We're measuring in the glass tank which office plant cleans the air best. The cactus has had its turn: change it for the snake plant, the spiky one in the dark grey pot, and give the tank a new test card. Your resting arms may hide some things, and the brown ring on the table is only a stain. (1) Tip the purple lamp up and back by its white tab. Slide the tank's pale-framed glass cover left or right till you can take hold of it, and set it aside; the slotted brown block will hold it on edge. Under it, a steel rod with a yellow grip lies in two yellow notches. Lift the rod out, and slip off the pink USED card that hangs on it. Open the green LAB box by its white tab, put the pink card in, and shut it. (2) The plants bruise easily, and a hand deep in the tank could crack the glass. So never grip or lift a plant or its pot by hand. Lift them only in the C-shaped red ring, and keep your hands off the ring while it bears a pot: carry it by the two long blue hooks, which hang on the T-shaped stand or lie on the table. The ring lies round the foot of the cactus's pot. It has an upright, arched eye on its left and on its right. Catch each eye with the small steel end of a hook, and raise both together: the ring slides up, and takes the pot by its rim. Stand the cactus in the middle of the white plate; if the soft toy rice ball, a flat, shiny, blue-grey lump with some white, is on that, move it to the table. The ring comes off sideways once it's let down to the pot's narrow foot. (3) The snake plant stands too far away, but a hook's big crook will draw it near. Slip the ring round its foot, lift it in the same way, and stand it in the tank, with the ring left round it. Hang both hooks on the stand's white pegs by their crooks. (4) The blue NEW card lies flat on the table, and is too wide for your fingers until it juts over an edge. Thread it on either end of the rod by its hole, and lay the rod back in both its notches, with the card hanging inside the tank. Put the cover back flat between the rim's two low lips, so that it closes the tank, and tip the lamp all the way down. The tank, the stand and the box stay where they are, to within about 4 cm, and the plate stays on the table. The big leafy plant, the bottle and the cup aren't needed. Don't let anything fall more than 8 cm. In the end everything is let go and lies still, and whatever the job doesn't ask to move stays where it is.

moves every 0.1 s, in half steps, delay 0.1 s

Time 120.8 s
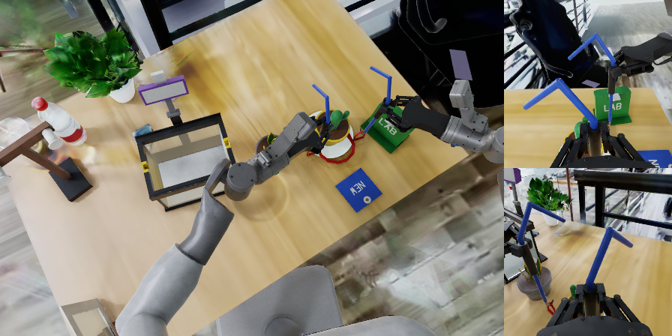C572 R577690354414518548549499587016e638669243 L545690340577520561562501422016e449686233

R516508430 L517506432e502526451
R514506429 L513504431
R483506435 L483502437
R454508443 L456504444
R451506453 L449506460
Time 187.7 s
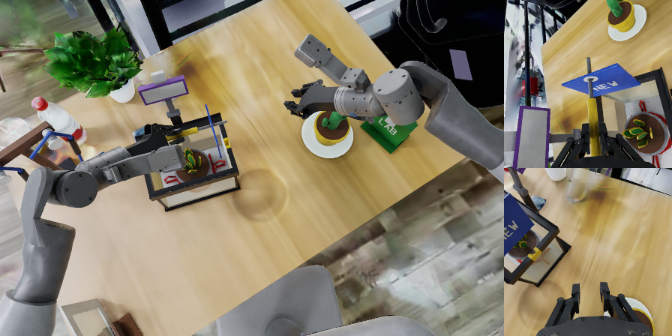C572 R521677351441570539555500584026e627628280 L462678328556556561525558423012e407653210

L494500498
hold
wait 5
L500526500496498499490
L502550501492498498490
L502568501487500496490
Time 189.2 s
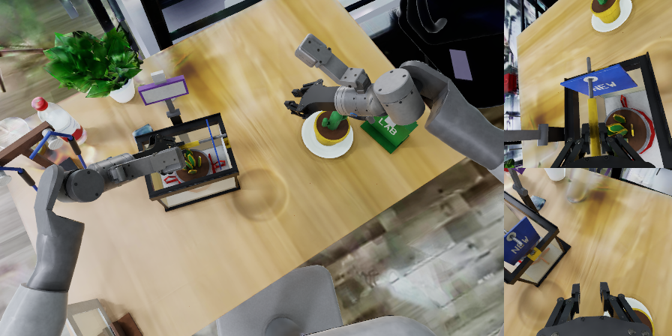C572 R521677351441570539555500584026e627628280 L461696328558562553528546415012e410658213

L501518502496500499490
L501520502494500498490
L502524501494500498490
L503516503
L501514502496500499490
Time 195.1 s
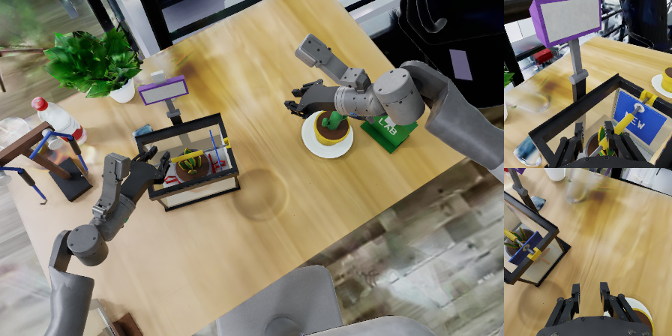C572 R521677351441570539555500584026e627628280 L447698327539527588592490462027e414666189

L481496486496472476500
L475498472494472477500
L465496461491472479500
L460496451488474482500
L456496444487478486500e515486442
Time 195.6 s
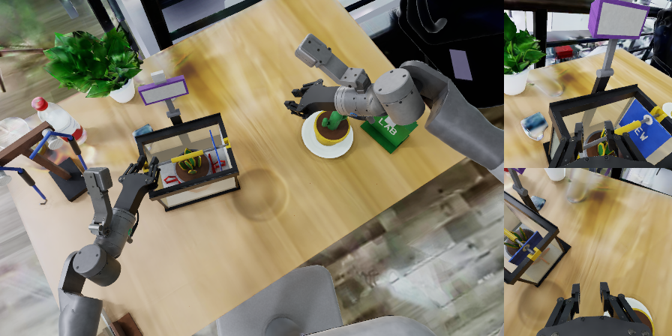C572 R521677351441570539555500584026e627628280 L439698321520527594594469489027e418668179

L460496449488482492500e515488448
L460496449488484492500
L460496445487486494500
L454498441485486496500
L472496461490492497500
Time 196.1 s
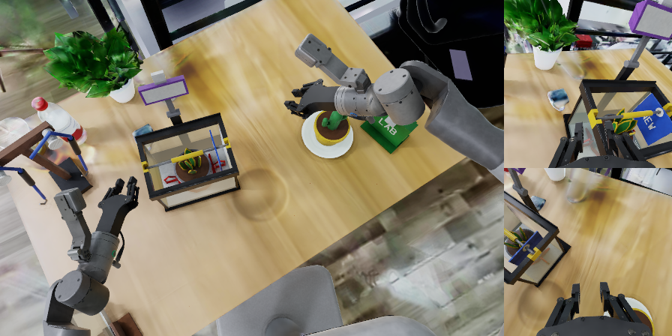C572 R521677351441570539555500584026e627628280 L428698307507537593592462508027e421663166

L471494463492492498500
L464496450488490497500
L456496442487488496500
L471496463492492498500e524502474
L471496463492492500500e523504477
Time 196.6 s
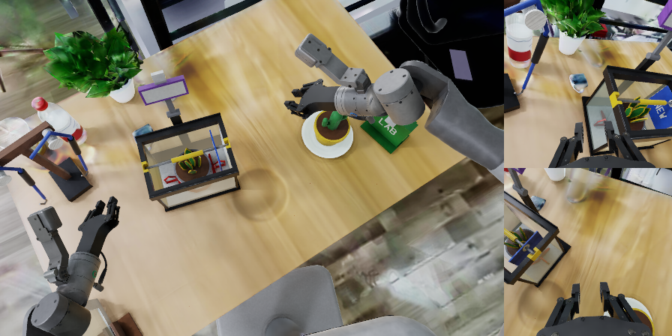C572 R521677351441570539555500584026e627628280 L420697296501545589590460519027e425661158

L464496450488490497500
L454494443487488496500
L469494462490492499500
L471494463492492500500
L466496453488490497500
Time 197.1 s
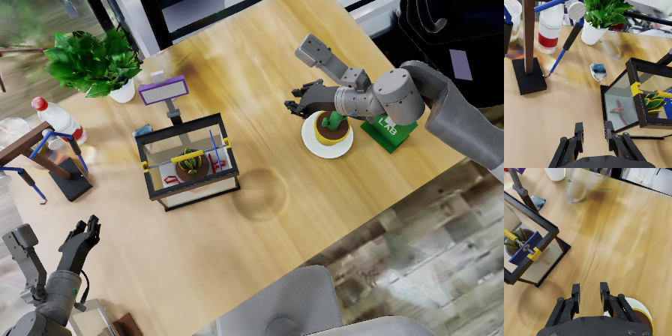C572 R521677351441570539555500584026e627628280 L410697284494554584587461531027e431660151

L454496443487488496500
L471494465492494500500
L470496460490492499500
L465498448487490496500e516500488
L456496442486488498500e515494485
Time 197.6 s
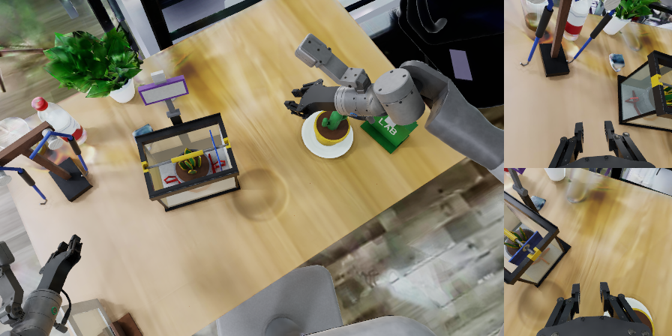C572 R521677351441570539555500584026e627628280 L402697273489563577583463542027e435658147

L469496462492492498500
L479504459488494499500
L479510442480494496500
L475508435478494496500e492452483
L485514435474496497500e487436482
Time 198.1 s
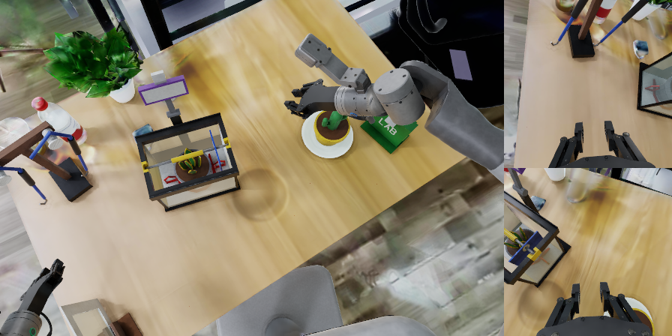C572 R521677351441570539555500584026e627628280 L395698259486573567578467553027e437655144

L495524430468500497500
L503516453478502498500
L507514460482504497500
L515520461478506496500e488462499
L515520463478504496500e485460500
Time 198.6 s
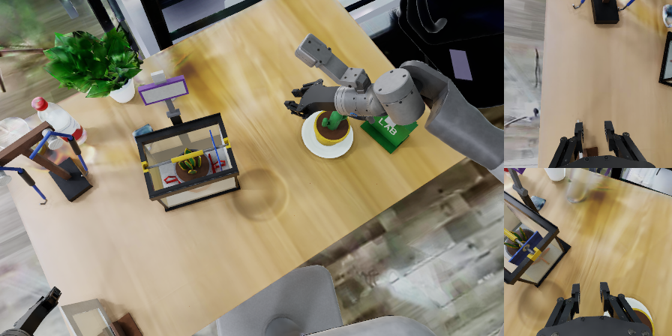C572 R521677351441570539555500584026e627628280 L394703245488586549577477559027e435645142

L509510477488502499500
L509508484490502499500
L511508482490504497500
L511508484490506497500
L508506488492504498500
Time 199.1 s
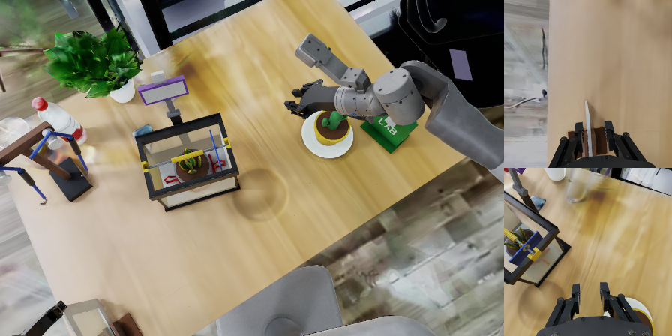C572 R521677351441570539555500584026e627628280 L396707239491592539578482560027e433639141

L507506490492502498500
L507506490494502498500
L505504491494502500500e498504501
L505504491494502500500
L507502496496502499500
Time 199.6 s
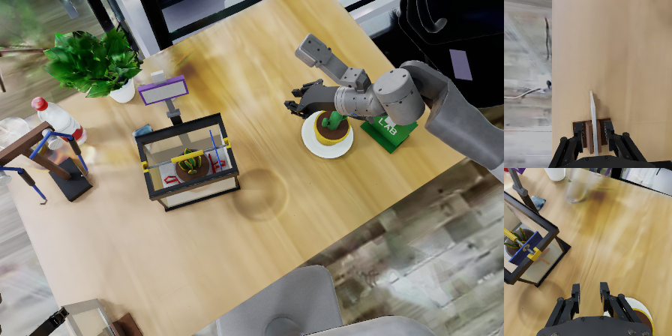C572 R521677351441570539555500584026e627628280 L397708235492594533578486561027e432638142

L508502500
L506500502
L505500504
L505500504
L505498504
L505498504
L503498503
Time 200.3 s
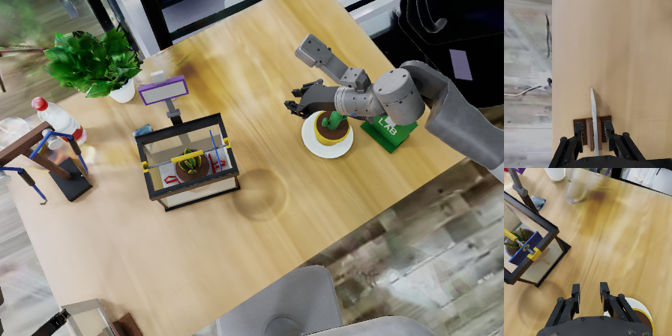C572 R521677351441570539555500584026e627628280 L398709234492595532578486561027e432638142

L503498503
L503498503
L503498503
L503498503
L503498503
L503498503
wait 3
L500518508
L499534512
L499538512
L497528510
L497522510
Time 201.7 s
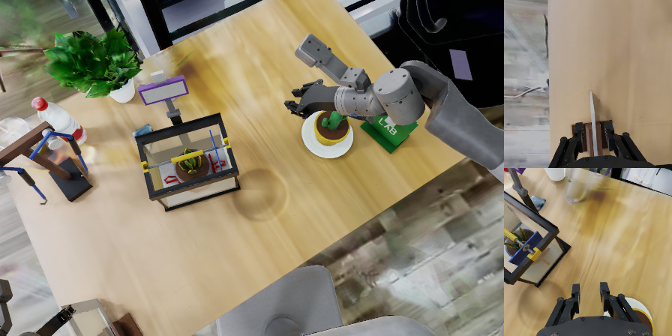C572 R521677351440570539555500584026e627628280 L398714236492595532579486560027e430639143

L498518508
L498516506
L496514505
L496514505
L498514506
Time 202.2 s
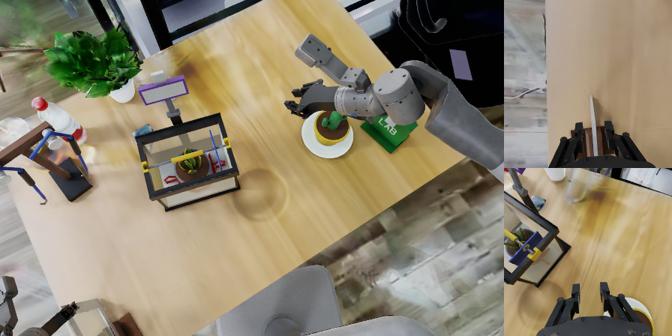C572 R521677351440570539555500584026e627628280 L398718238493595532579486560027e428640145

L498514506
L499510504
L498504501
hold
hold
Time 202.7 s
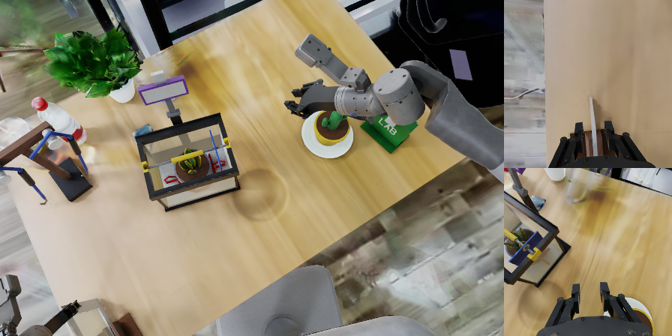C572 R521677351440570539555500584026e627628280 L398721238493595532579486560027e428641146

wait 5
L499500502501502498473
L499500502501502498473
L501500498500500500484
hold
hold
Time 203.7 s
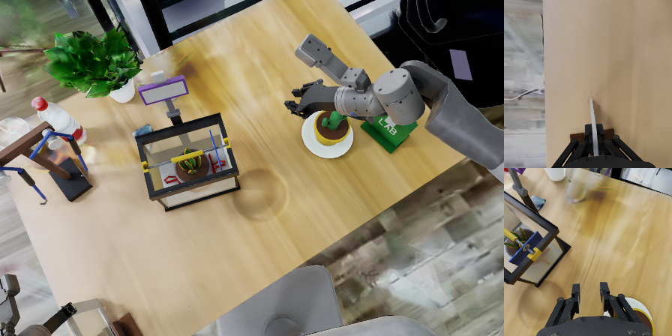C572 R521677351440570539555500584026e627628280 L397721239493594532579485560004e427641146

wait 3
L503496503496500505497
L509490507491500510497
L514468510491502510497
L512450510493502509497
L505438512e497500503
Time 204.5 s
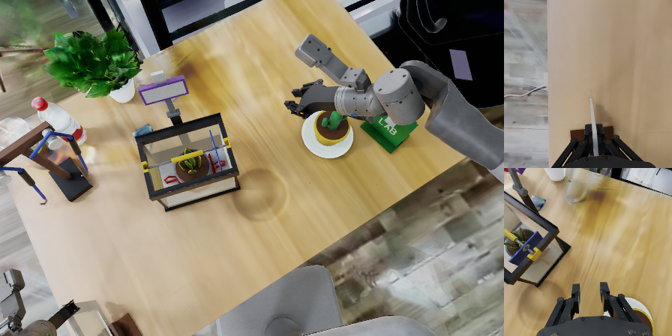C572 R521677351440570539555500584026e627628280 L399716239488595527579493561004e426639147

L502432513e497500503
L498454514
L496482507
hold
hold
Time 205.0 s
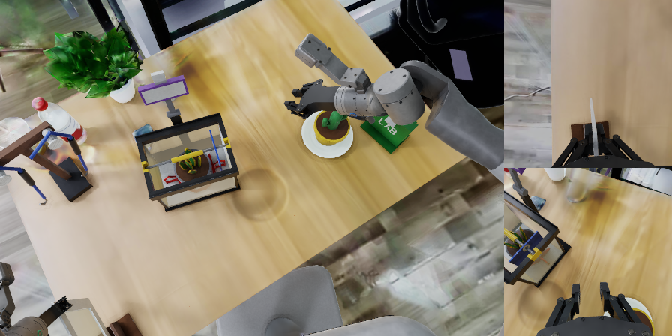C572 R521677351440570539555500584026e627628280 L399706241486595527579495561005e425639148

hold
L501488527509500496497
L499476556519498493497
L494468571523496492497
L494478550514496494497
L496478549514498494497
L495474561519496493497
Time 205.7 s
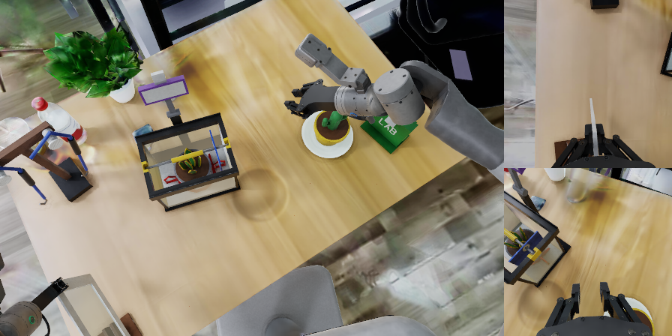C572 R521677351440570539555500584026e627628280 L399701253491592538577482561004e422640152

L494468571521496491497
L496478549514498494497
L494478548517498492497
L495474561522496488497
L491470566524494488497
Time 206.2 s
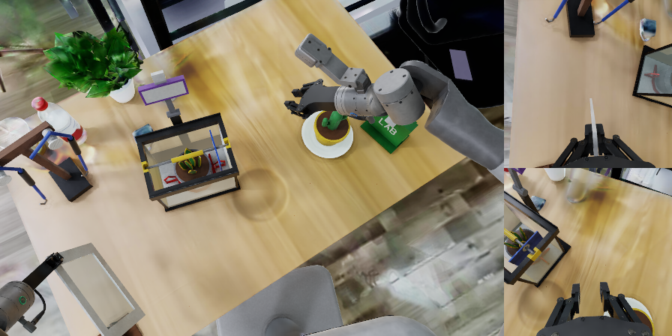C572 R521677351440570539555500584026e627628280 L398696265495586550575469559004e418641156

L491468566525494484497
L491466568528496481497e487498517
L492478543520496487497e493496510
L491486531518496487497
L492482535525496478497
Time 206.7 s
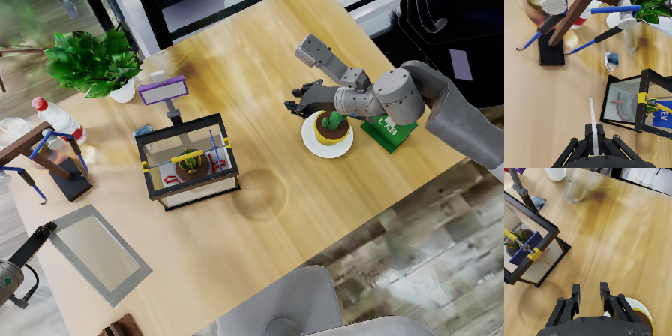C572 R521677351440570539555500584026e627628280 L397688281504572569566446552004e415642160

L486480534529496473497
L487482525527496472497
L486486521527496472497
L488484521529496473497
L490488520527494472497
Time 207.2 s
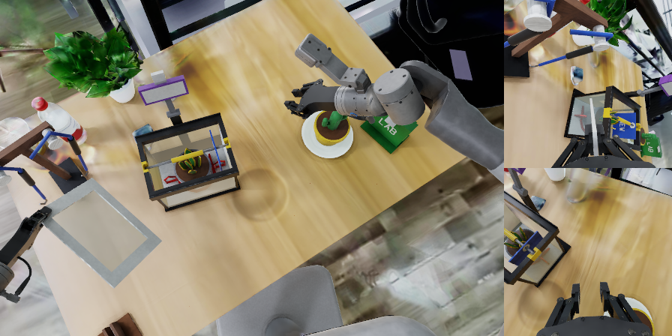C572 R521677351440570539555500584026e627628280 L395683289518551584549421537004e416645161

L494488521527492472497e509536507
L502492521528488475497e519548499
L510492524527484477497
L523502521524480480497
L532504520524476482497
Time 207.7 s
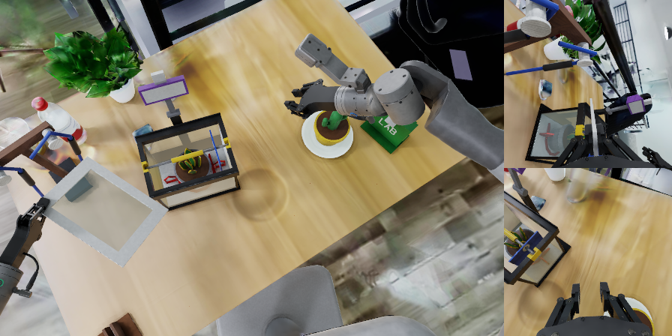C572 R521677351440570539555500584026e627628280 L395682294516526595528406521004e420654161

L543512517521474485497e564574481
L548514516518472487497e573582484
L552512515516470488497
L555514512513468491497
L557518510510468493497
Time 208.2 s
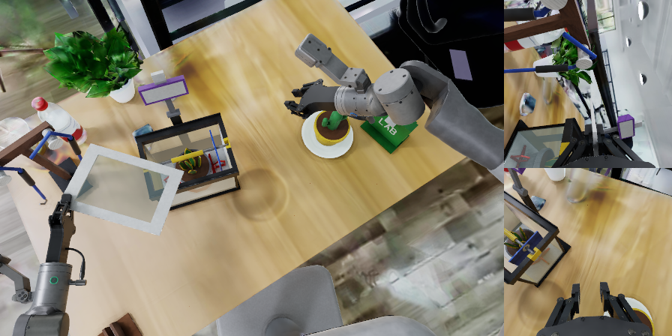C572 R521677351440570539555500584026e627628280 L404686298491511599514402512004e435670156

L559518513511470491497
L559518513513470491497e580558512
L559520513513468491497e586560520
L559520513511468491497
L558518515511470491497
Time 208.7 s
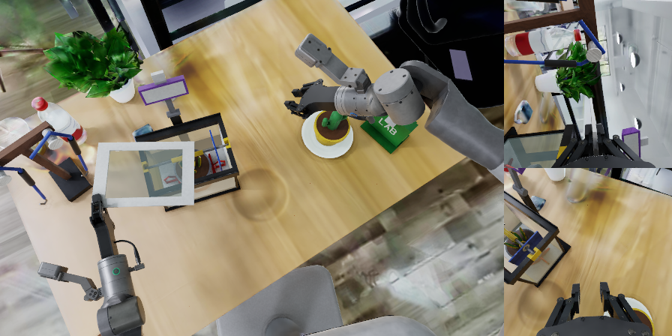C572 R521677351440570539555500584026e627628280 L416693299462504592506400507004e453683158

L554518515510472493497
L546518515510478495497
L537516515508484494497
L523514515505490497497
L514512516
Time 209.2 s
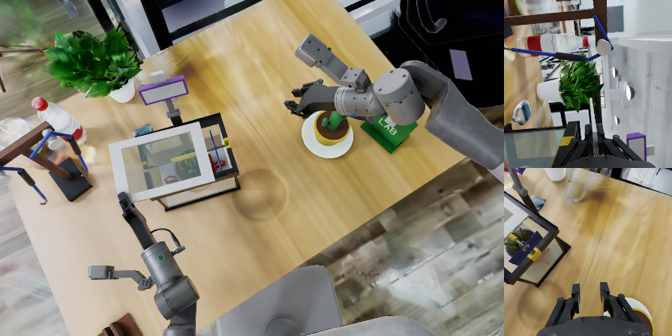C572 R521677351440570539555500584026e627628280 L426699302444501583500400502004e468691166

L508510515
L507506512
L507504510e487504511
L505502510e483504510
L507502512
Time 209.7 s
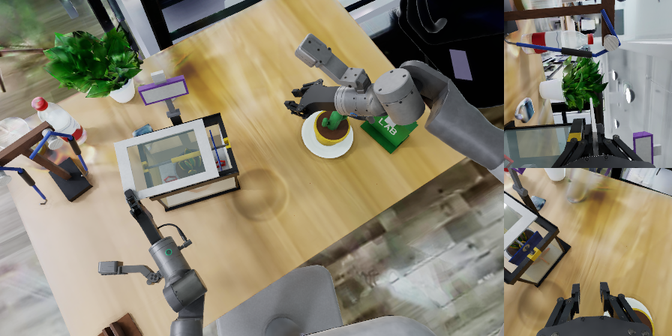C572 R521677351440570539555500584026e627628280 L427702304443501582500400501004e470693169

L505502510
L504500507
L503498505
L501494502
L501494502
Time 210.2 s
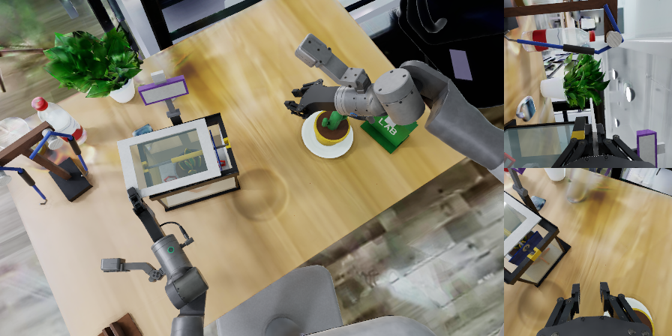C572 R521677351440570539555500584026e627628280 L428704306443501582500400501004e469693170

L501494502
L501494502
L501494502
L501494502
L502496501
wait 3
L498504501501498498497
L498510501
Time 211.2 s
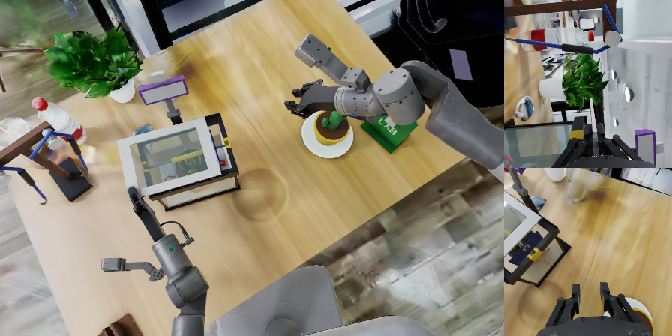C572 R521677351440570539555500584026e627628280 L429703306443500582500400500004e469693170

L498514501
L498510501
L499510502e485500502
L499510502e485500502
L499512502
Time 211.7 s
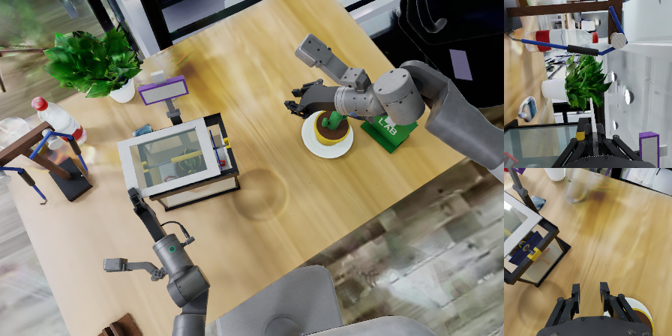C572 R521677351440570539555500584026e627628280 L428706306442501581499400500004e469694171

L499508502
L500504500
L500504500
L500504500
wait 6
L500502500500500500517
L500502500500500500517
